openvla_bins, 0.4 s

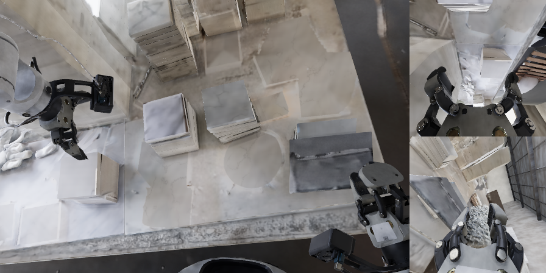R 259 59 522, -26 -86 44, 14 -48 -86, 41. L -260 -14 695, 26 35 90, 13 91 -39, 119. Camera 732, -26 -35 -90

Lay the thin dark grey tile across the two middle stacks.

125 152 134 144 166 94 85 128 129 128 128 128 128 255
